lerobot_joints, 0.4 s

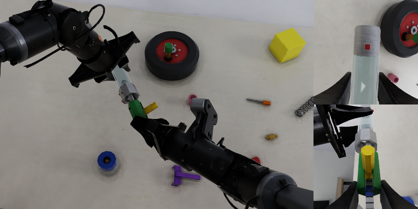R joints 39 93 -29 -31 -45 92, 267 3 162, 48 83 -29, 8 -38 -92, 27. L joints -23 109 -82 -9 45 -55, 402 81 147, 31 -27 -91, 52 -75 40, 30. Camera 10 -61 722, 48 7 -87, 14 -99 0
{"right_j1.pos": 38.9, "right_j2.pos": 93.1, "right_j3.pos": -29.3, "right_j4.pos": -30.9, "right_j5.pos": -44.5, "right_j6.pos": 91.5, "right_grip.pos": 27, "left_j1.pos": -23.0, "left_j2.pos": 108.6, "left_j3.pos": -82.2, "left_j4.pos": -9.2, "left_j5.pos": 44.9, "left_j6.pos": -55.1, "left_grip.pos": 30}

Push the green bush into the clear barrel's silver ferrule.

{"right_j1.pos": 38.4, "right_j2.pos": 95.0, "right_j3.pos": -31.2, "right_j4.pos": -31.6, "right_j5.pos": -45.5, "right_j6.pos": 91.4, "right_grip.pos": 0, "left_j1.pos": -23.0, "left_j2.pos": 108.6, "left_j3.pos": -82.2, "left_j4.pos": -9.2, "left_j5.pos": 44.9, "left_j6.pos": -55.1, "left_grip.pos": 0}
